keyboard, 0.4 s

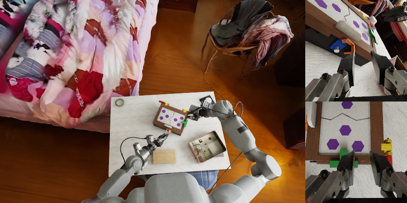R 223 1238 501, -48 85 22, 38 -2 92, 25. L 80 1273 378, 67 34 66, 63 -73 -26, 24. Camera 1391, -1 90 44, 100 1 0

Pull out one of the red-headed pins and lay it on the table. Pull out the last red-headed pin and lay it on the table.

R> d38 f18 w29 k3 l7 L> a3 r27 w15 i5 e5 j7 z2
